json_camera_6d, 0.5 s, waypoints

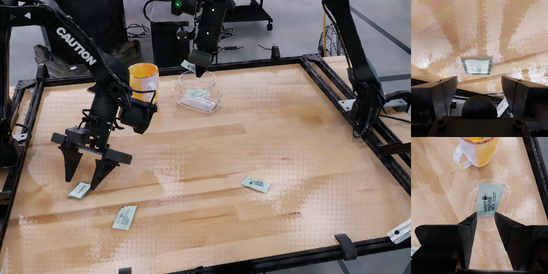R -12 -182 1051, -21 74 64, 20 -60 77, 31. L -270 95 836, -28 95 -9, 92 24 -32, 57. Camera 616, 0 -79 -61
{"right": {"position": [-0.012, -0.182, 1.051], "rotation": [-0.957, -0.289, 0.025, 0.203, -0.603, 0.772], "gripper": 0.031}, "left": {"position": [-0.270, 0.095, 0.836], "rotation": [0.281, 0.172, 0.944, 0.917, 0.242, -0.317], "gripper": 0.057}}

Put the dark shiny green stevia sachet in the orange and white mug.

{"right": {"position": [-0.013, -0.168, 1.064], "rotation": [-0.959, -0.282, 0.031, 0.203, -0.604, 0.771], "gripper": 0.018}, "left": {"position": [-0.271, 0.105, 0.843], "rotation": [0.282, 0.175, 0.943, 0.915, 0.246, -0.319], "gripper": 0.058}}
